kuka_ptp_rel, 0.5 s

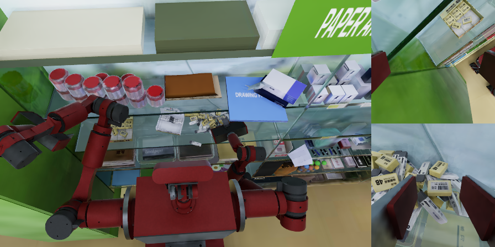R joints 130 -105 -92 -136 -12 115 -23, 450 -229 87, 87 7 -48, 18 -96 20, 42. L joints -37 111 -106 -116 -29 -148 -7, 298 454 330, 56 1 -83, -52 -77 -37, 92. Camera -160 4 1051, 53 -3 -85, -6 -100 0

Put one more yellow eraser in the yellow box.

R: PTP_REL {A1 -0.27, A2 1.06, A3 0.56, A4 4.82, A5 1.19, A6 -2.99, A7 0.66}
R: GRIP(42.4)
